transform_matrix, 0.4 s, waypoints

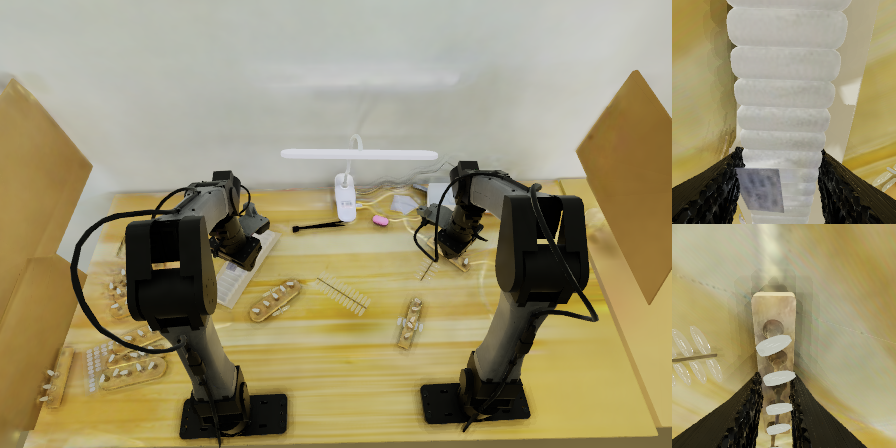R 327 -253 18, -3 0 -100, 67 -74 -2, 21. L 324 241 23, -3 -1 -100, -51 -86 2, 51. Camera -104 35 828, 54 -2 -84, -5 -100 -1
right matrix: 0.738 0.674 -0.027 0.327 0.675 -0.738 0.005 -0.253 -0.017 -0.022 -1.000 0.018; gripper: 0.021
left matrix: 0.858 -0.514 -0.028 0.324 -0.514 -0.858 -0.006 0.241 -0.021 0.020 -1.000 0.023; gripper: 0.051

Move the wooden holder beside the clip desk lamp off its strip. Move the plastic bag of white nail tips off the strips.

right matrix: 0.733 0.680 -0.014 0.332 0.680 -0.733 0.000 -0.255 -0.010 -0.010 -1.000 0.018; gripper: 0.009
left matrix: 0.844 -0.537 -0.016 0.328 -0.537 -0.844 -0.004 0.242 -0.011 0.012 -1.000 0.021; gripper: 0.040
